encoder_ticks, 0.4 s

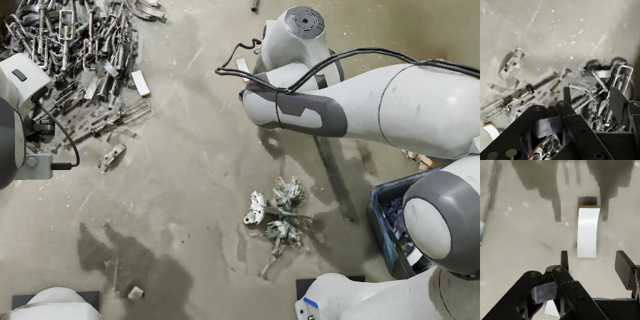R joints 13 17 6 -133 -4 151 -17, 493 -137 52, 0 0 -100, -61 80 0, 51. L joints 8 -33 -3 -162 -3 128 6, 335 337 202, 0 0 -100, 0 100 0, 44. Camera 111 122 1046, 21 -20 -96, -5 -98 20
2193,2240,2111,532,1998,3761,1859,51,2136,1668,2017,210,2016,3509,2117,44

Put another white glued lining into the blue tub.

2196,2288,2106,535,1985,3806,1868,51,2136,1668,2017,210,2016,3508,2114,43
